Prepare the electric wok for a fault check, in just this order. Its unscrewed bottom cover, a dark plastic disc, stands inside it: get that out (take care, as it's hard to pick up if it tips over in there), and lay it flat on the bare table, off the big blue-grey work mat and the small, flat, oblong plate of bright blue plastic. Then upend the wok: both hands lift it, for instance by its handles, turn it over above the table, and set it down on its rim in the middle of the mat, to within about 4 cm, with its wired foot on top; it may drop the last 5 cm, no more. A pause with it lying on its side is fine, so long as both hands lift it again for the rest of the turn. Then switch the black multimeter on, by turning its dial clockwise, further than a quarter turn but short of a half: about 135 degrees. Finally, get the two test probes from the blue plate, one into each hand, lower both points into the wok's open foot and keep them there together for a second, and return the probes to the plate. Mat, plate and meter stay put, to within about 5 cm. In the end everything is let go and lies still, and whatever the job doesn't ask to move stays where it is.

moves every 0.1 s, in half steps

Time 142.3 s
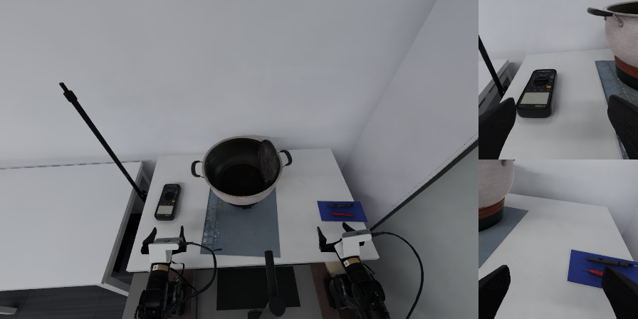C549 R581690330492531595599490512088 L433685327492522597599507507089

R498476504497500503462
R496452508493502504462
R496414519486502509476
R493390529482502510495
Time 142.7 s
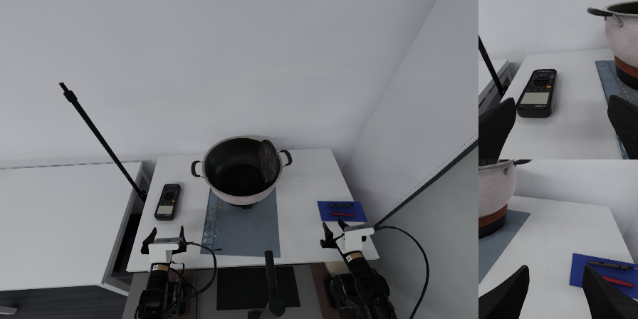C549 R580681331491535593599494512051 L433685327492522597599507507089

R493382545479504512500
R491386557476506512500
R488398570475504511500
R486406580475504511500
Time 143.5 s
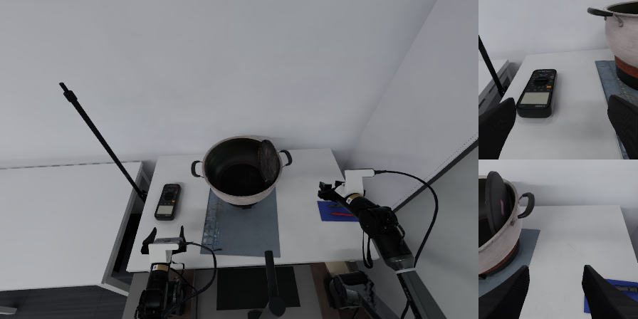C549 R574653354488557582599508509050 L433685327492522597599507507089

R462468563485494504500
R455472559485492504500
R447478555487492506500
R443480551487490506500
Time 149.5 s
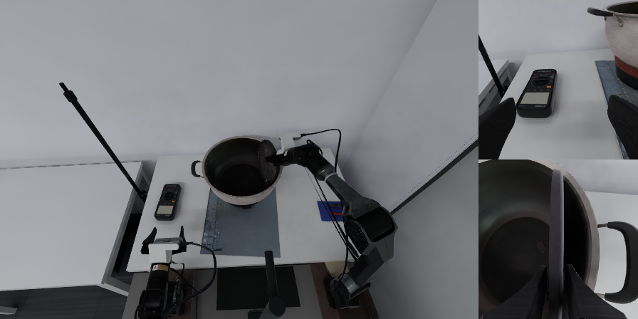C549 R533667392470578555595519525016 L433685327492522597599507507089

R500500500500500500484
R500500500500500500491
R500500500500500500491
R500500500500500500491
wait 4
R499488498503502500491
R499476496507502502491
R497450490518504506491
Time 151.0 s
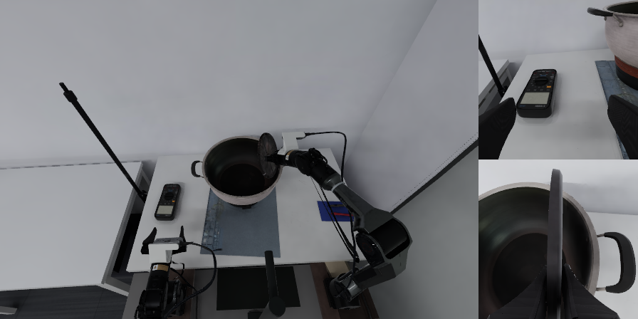C549 R532656389470565570595518524010 L433685327492522597599507507089

R527398501550502500491
R537404510540494485491
R545406517532490476491
R555416525524486464491
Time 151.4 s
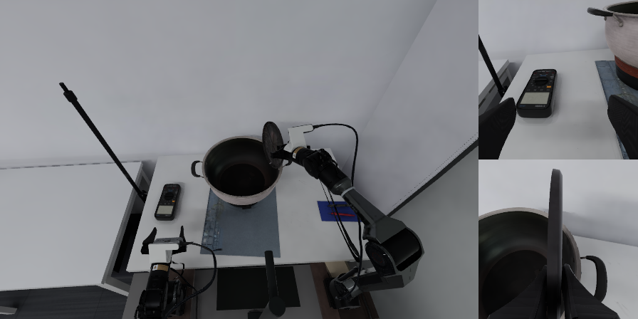C549 R537646390471555578595508529010 L433685327492522597599507507089

R562422527519484460491
R566434528514482457491
R570454533511482454491
R575472536510484453491
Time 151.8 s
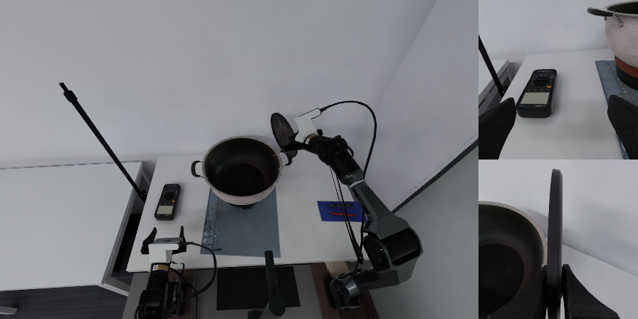C549 R548636394476557579590482540010 L433685327492522597599507507089

R573480537509484455491
R573486537509482455491
R573490537509482458491
R571498534509482458491
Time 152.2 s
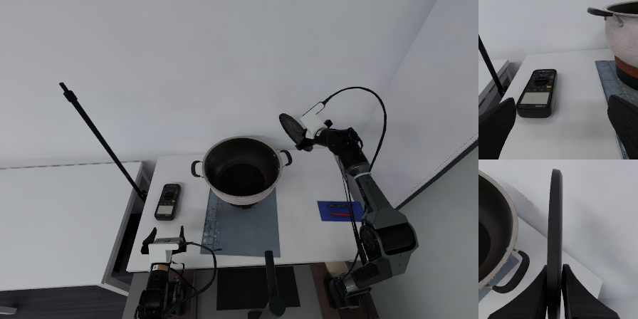C549 R560637400483561578577459549010 L433685327492522597599507507089

R571504534509482458491
R570514533509482458491
R567518533511482457491
R563526531512482458491
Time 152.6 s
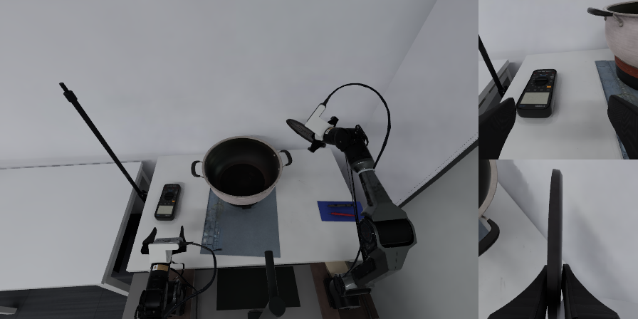C549 R571642404489563577558441556010 L433685327492522597599507507089

R558536532512484458491
R554544530509484458491
R550548528509484458491
R545554525511484457491
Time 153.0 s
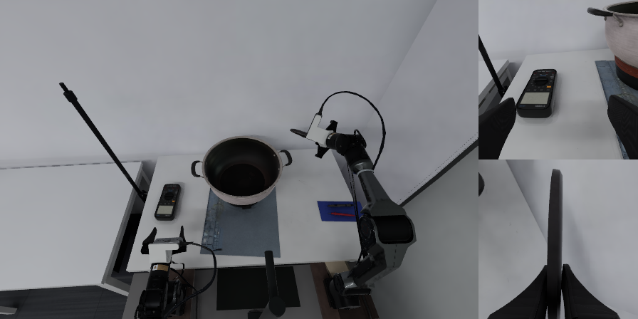C549 R579653407495563577536429561010 L433685327492522597599507507089

R543556524512484456491
R538560523512484458491
R534562521512486461491
R527546516512490471491
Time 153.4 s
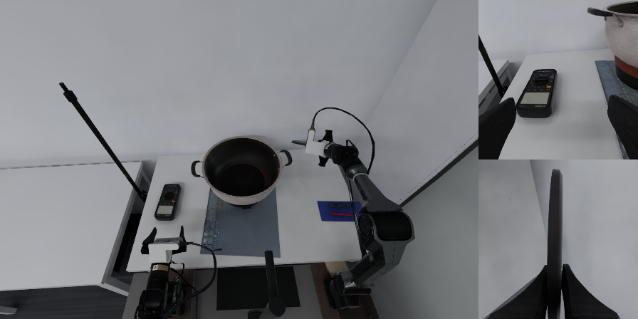C549 R583667409500563578513423562010 L433685327492522597599507507089

R523546515512494480491
R520550514510496484491
R520556514511496485491
R517562514509496489491
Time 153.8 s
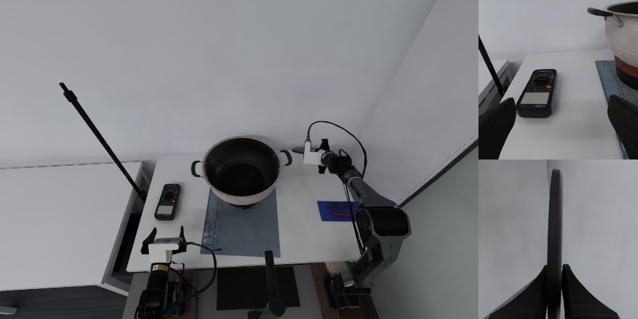C549 R585677410502561579505421561010 L433685327492522597599507507089

R516562513510498494491
R513554512510500497491
R512532511510502499491
R512520511508504501491
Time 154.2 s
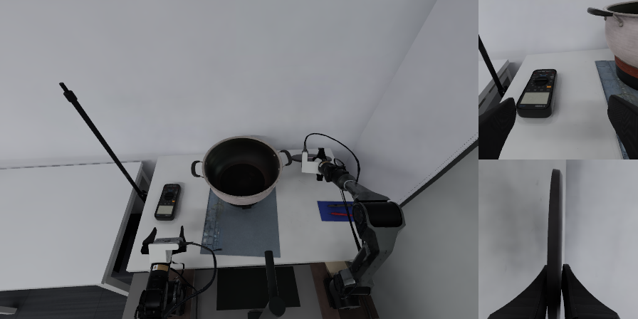C549 R586691410503561579500421561010 L433685327492522597599507507089

R512514511510504502491
R509512511510504502491
R511510509508504501491
R509504508508502501491
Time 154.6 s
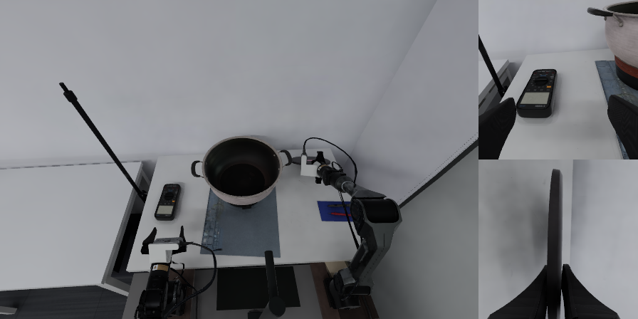C549 R586697410503561579500421561010 L433685327492522597599507507089

R509498508508502501491
R508498509507502502491
R508498509507502502491
R509502508506502500491
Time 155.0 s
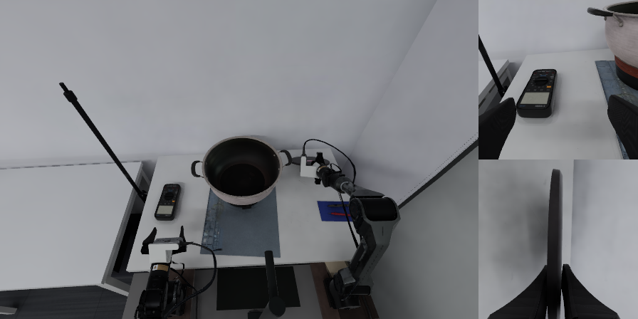C549 R586698411503559580501420559010 L433685327492522597599507507089

R510504505
R510502502
R508500501
R510500499
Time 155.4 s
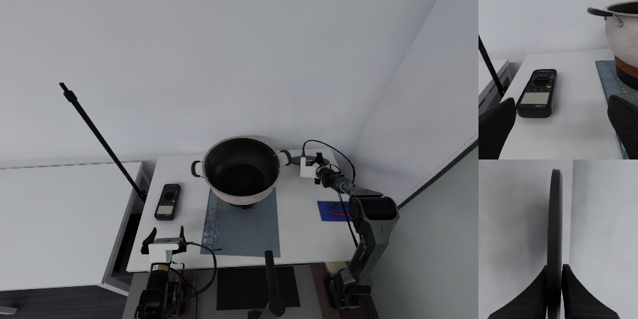C549 R586699411503558581499419558010 L433685327492522597599507507089

R508498501
R508498501
R510498499
R508500501
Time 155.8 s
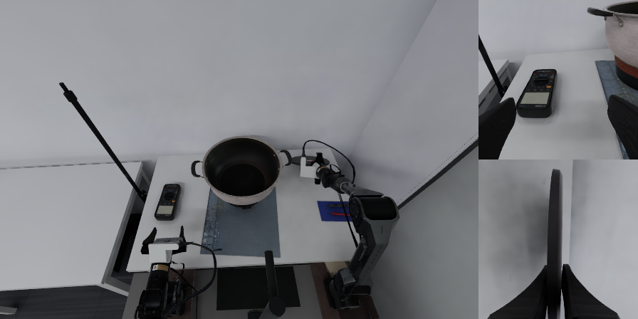C549 R586699411503558581500419558010 L433685327492522597599507507089

R508498501
R506498500
hold
hold
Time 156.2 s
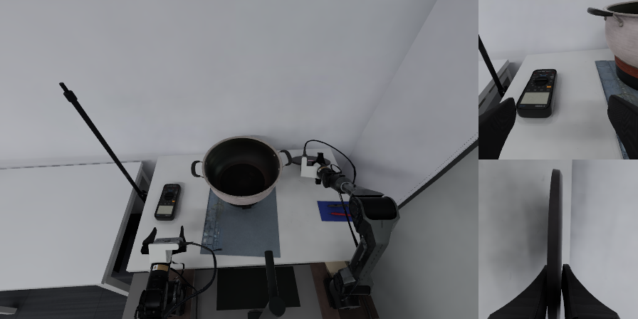C549 R587699411503558581501419558010 L433685327492522597599507507089

hold
hold
R500498500500500500540 L500500500500500500462
R500498500500500500540 L500500500500500500462
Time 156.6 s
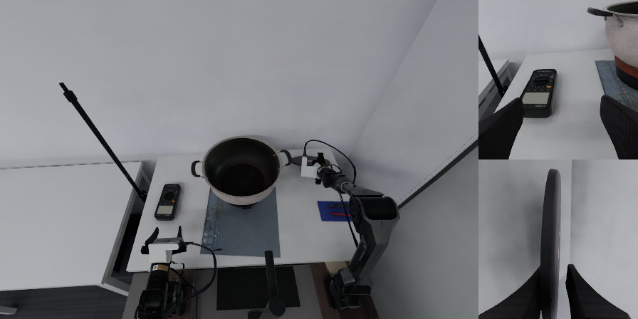C549 R587699411504558581502419558029 L433685327492522597599507507065

R498498501500500500540 L500500500500500500477
R497498500500500500540 L500500500500500500495
R497506497500500500534
R496514493502500499519
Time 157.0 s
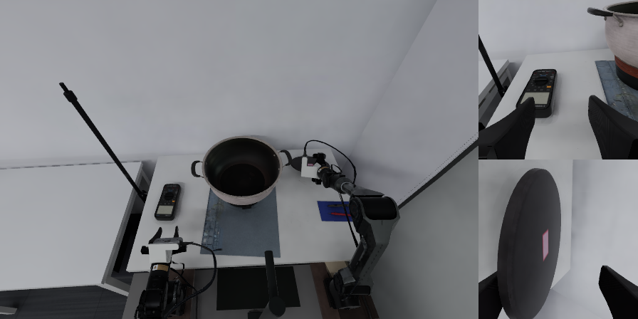C549 R588699411504559581502419559085 L433685327492522597599507507051

R497532484503500500505
R495546478
R493550470
R492546465
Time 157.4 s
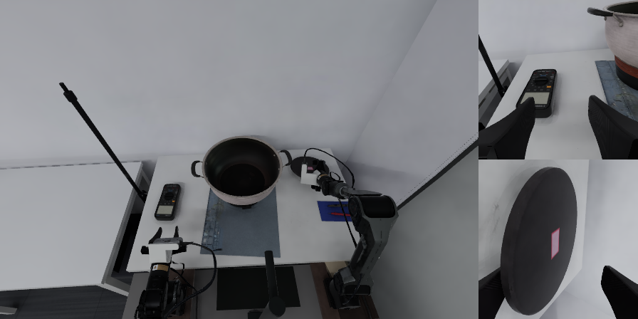C549 R588707406504559581502419559087 L433685327492522597599507507051

R491526458503498503500
R490510451504500505500
R489490457506506513500
R490474467512512521500
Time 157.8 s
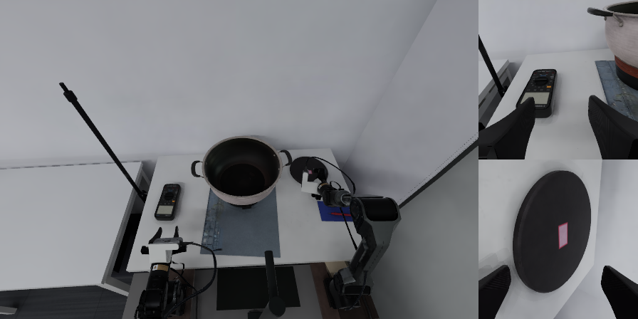C549 R588710398504559581507419558087 L433685327492522597599507507051

R487468482513516531500
R487468488514520538500
R485468492514520541500
R484468493514520541500
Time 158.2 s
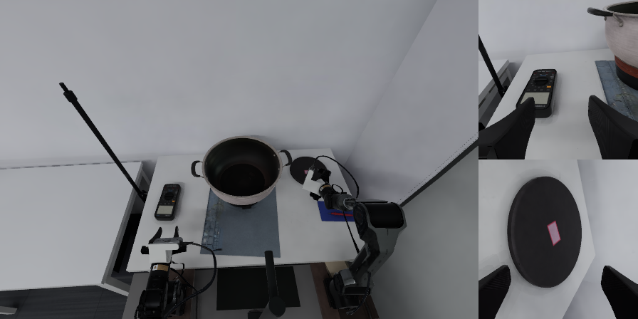C549 R587705395504554584531420551087 L433685327492522597599507507051

R482470494514518541500
R481470496513518544500
R479470494513518544500
R478470495513516544500
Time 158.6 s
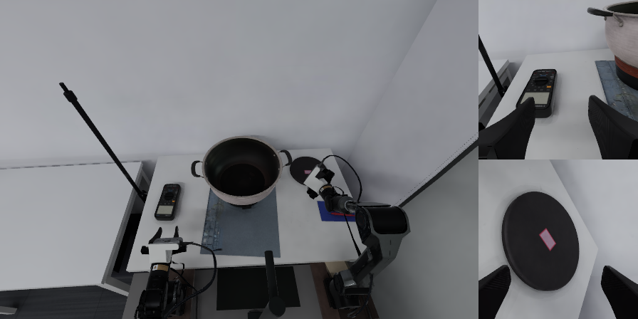C549 R585701394502550587555427541087 L433685327492522597599507507051

R478470495513514544500
R478470495513514547500
R480478498510508531500
R479480500510506528500
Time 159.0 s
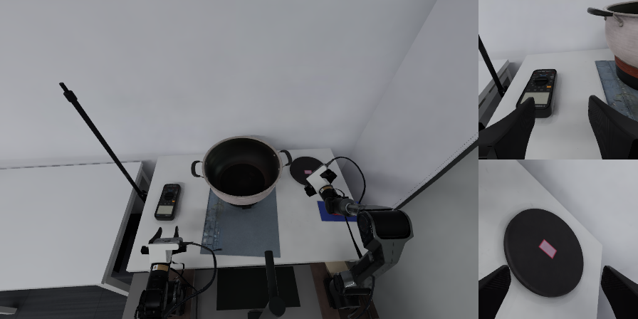C549 R584698393500546589573439531087 L433685327492522597599507507051

R480482498509506526500
R480480498509506529500
R480480498509506529500
R479480500509506529500
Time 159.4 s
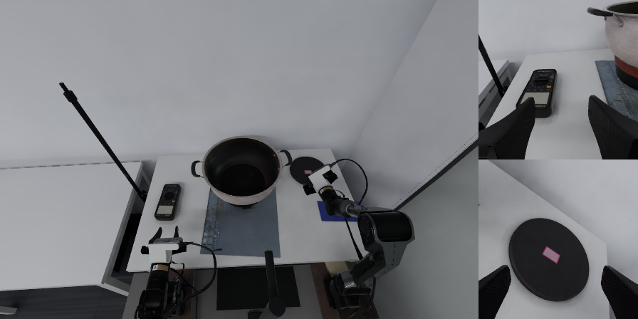C549 R582696392498543590583451525088 L433685327492522597599507507051

R479480500509506529500
R483484501507504520500
R488488502505500512500
R491492502504498505500
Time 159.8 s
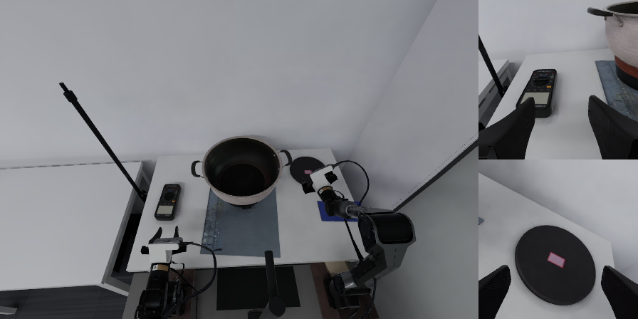C549 R580694392496541591589459522088 L433685327492522597599507507051

R491494502
R494494502
R494494502
R494496502
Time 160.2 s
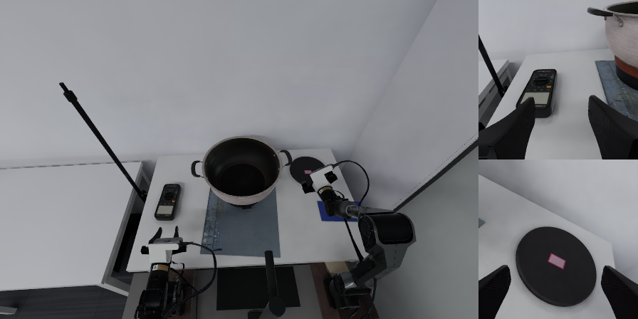C549 R580694392496540592589459522088 L433685327492522597599507507051

R496496501
R496498501
hold
hold
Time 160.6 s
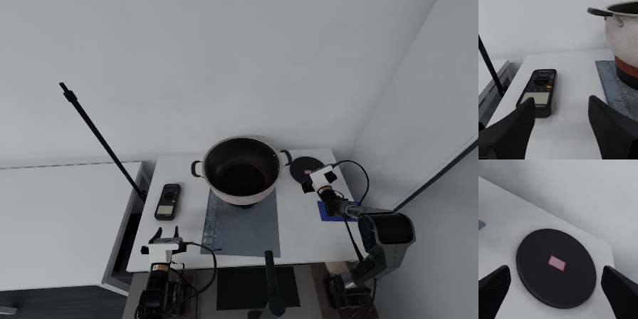C549 R580693392495539592589459522088 L433685327492522597599507507051

R493494498503504516500
R487486498506508532500
R483480496506510542500
R482476494506510547500
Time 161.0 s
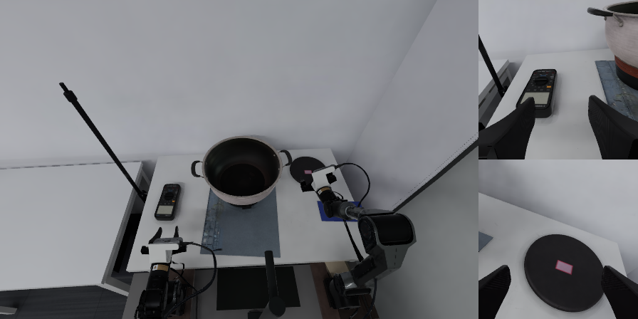C549 R578692392494537593594471518088 L433685327492522597599507507051

R482476494506510547500 L501492504502502493500
R481478496506510547500 L503486510504500486500
R479478497504508549500 L507472520505500472500
R482478497504508549500 L510458528509500464500
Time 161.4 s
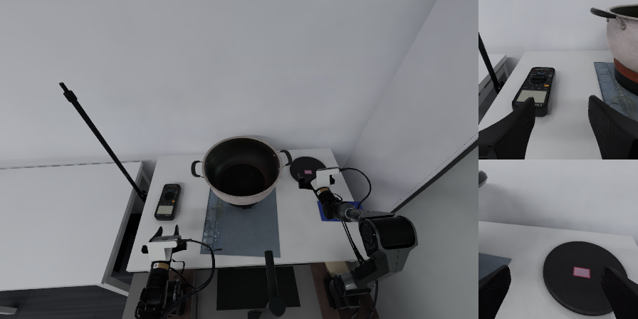C549 R574688391489531594599500511088 L433685328492524597600498508051

R483478496504508549500 L511444535512498456500
R482478497504506549500 L509430539517498452500
R479478497504504549500 L506422545520496449500
R479478497503504550500 L503420547523494449500
